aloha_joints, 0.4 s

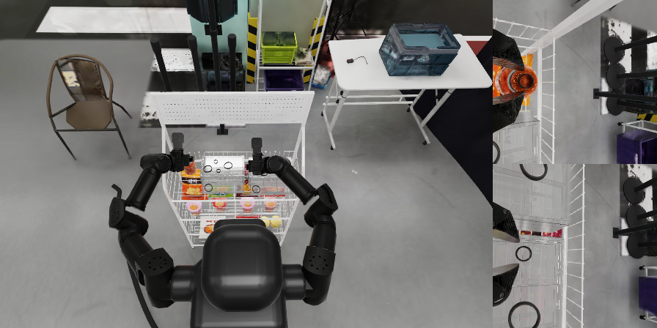R joints -61 -22 61 -71 -112 46 -65, 621 -82 133, 49 2 -87, 2 -100 -1, 27. L joints -57 39 -47 -74 94 57 45, 661 271 159, 60 1 -80, 2 -100 -1, 27. Camera -150 -6 1402, 53 -2 -85, -2 -100 2
[-0.989, 0.681, -0.822, -1.295, 1.648, 0.986, 0.785, 0.28, -1.066, -0.379, 1.066, -1.236, -1.962, 0.801, -1.142, 0.28]

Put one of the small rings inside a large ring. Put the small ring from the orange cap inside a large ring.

[-0.994, 0.655, -0.842, -1.245, 1.604, 0.962, 0.745, 0.36, -1.078, -0.349, 1.090, -1.163, -1.916, 0.800, -1.083, 0.36]
